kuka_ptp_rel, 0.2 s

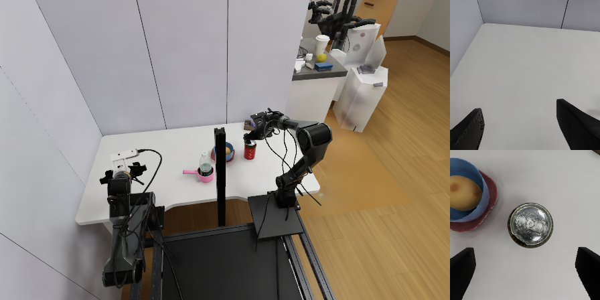R joints 16 72 -41 -1 33 0, 286 -228 170, 45 14 -88, 27 -96 -1, 95. L joints -3 0 -29 16 67 -16, 102 355 258, 83 19 -53, 24 -97 2, 73. Camera -554 60 963, 70 -11 -70, -16 -99 0

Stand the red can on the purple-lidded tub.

R: PTP_REL {A1 0.07, A2 -0.11, A3 0.45, A4 -0.44, A5 -0.60, A6 0.64}
R: GRIP(95.7)
L: GRIP(73.2)
